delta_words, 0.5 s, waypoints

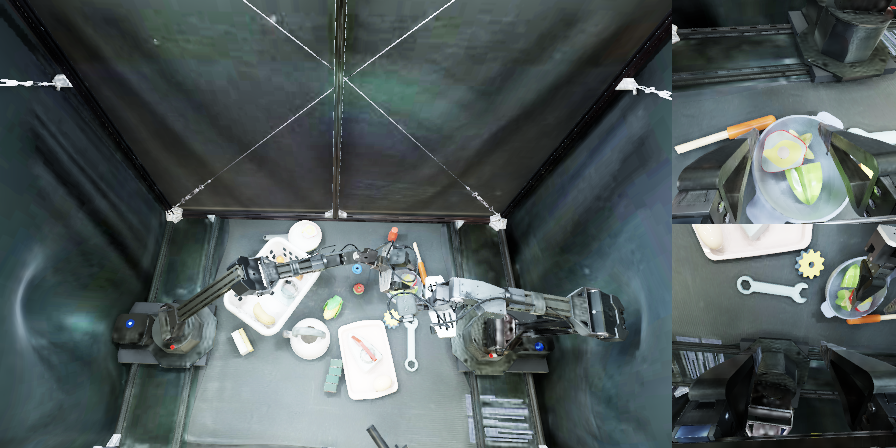R 269 1019 243, -4 100 -2, -9 1 100, 60. L 255 1154 398, 88 46 -15, -14 -5 -99, 60. Camera 1248, 1 89 45, 100 -1 0

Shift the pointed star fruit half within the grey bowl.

R left 2 down 7 near 1 tipright 2 open 1 L left 20 up 52 away 8 tipaway 4 ccw 4 tipleft 11 open 1
